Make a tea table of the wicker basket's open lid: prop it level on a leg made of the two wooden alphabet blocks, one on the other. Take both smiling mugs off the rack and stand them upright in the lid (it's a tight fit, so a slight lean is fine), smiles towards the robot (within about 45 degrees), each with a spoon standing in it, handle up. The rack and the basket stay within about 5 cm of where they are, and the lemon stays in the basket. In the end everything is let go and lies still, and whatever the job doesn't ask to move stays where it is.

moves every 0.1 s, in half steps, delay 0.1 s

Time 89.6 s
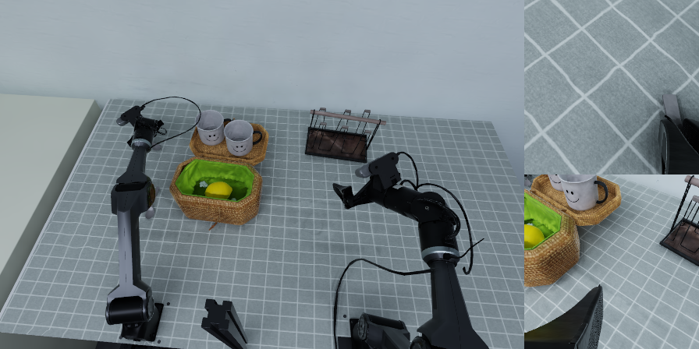C557 R555659354460558571587500549099 L386722442465579551574490566009

L500496502
hold
hold
hold
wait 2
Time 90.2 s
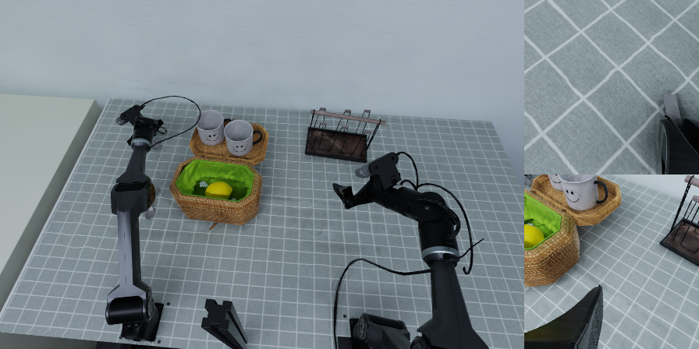C557 R555659354460558571587500549099 L386721442465578551574490566009

hold
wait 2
L507488489
L514472477
L535434467502506502492
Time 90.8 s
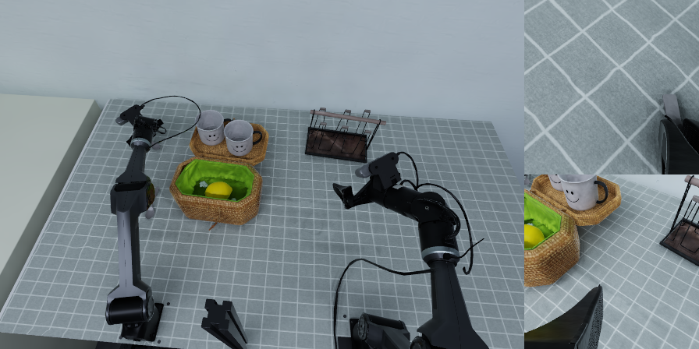C557 R555659354460558571587500549099 L387721441465579550574491566009

L555400463508514503492
L582376473517528507492
L599368484525538506492
L612372491529546510492
